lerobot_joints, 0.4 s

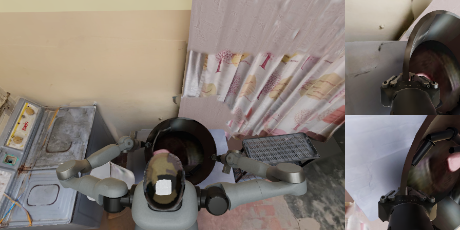R joints -118 -17 34 115 -53 8 -8, 377 -314 197, 39 34 -86, 12 90 41, 13. L joints 29 -27 37 -106 -108 32 -21, 469 128 196, 37 -49 -79, -24 -87 42, 15. Camera -176 -17 1560, 56 0 -83, 2 -100 2
{"right_j1.pos": -117.8, "right_j2.pos": -16.8, "right_j3.pos": 34.3, "right_j4.pos": 114.6, "right_j5.pos": -52.9, "right_j6.pos": 8.2, "right_j7.pos": -7.7, "right_grip.pos": 13, "left_j1.pos": 28.8, "left_j2.pos": -27.3, "left_j3.pos": 36.9, "left_j4.pos": -105.5, "left_j5.pos": -107.6, "left_j6.pos": 31.8, "left_j7.pos": -21.3, "left_grip.pos": 15}

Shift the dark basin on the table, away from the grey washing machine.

{"right_j1.pos": -117.5, "right_j2.pos": -15.3, "right_j3.pos": 32.2, "right_j4.pos": 112.0, "right_j5.pos": -53.8, "right_j6.pos": 10.1, "right_j7.pos": -4.8, "right_grip.pos": 0, "left_j1.pos": 26.5, "left_j2.pos": -30.5, "left_j3.pos": 40.1, "left_j4.pos": -104.3, "left_j5.pos": -108.5, "left_j6.pos": 31.1, "left_j7.pos": -23.4, "left_grip.pos": 0}
